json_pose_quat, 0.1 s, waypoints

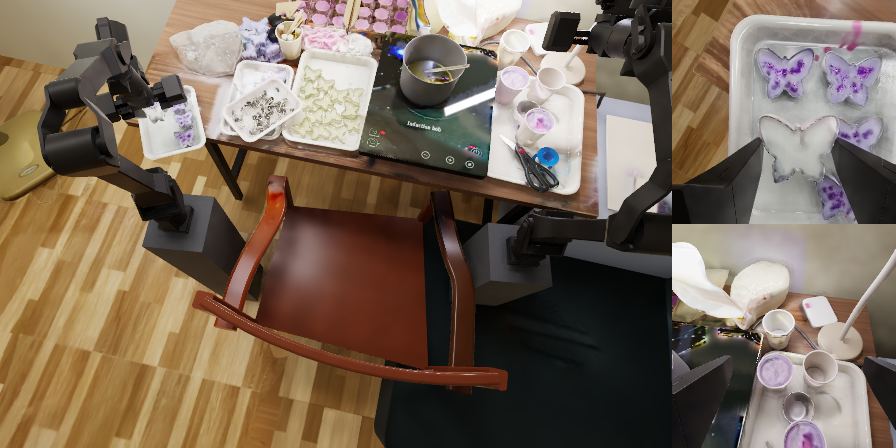R 351 -403 304, 78 -2 -62, 0 -100 2, 86. L 244 493 70, 23 11 -97, 44 -90 0, 41. Camera -281 15 851, 34 2 -94, 10 -100 2
{"right": {"position": [0.351, -0.403, 0.304], "rotation": [0.011, 0.900, 0.005, 0.435], "gripper": 0.086}, "left": {"position": [0.244, 0.493, 0.070], "rotation": [0.027, -0.966, -0.223, -0.125], "gripper": 0.041}}

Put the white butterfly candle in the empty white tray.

{"right": {"rotation": [0.012, 0.900, 0.004, 0.435]}, "left": {"position": [0.242, 0.496, 0.067], "rotation": [0.027, -0.967, -0.220, -0.125], "gripper": 0.037}}
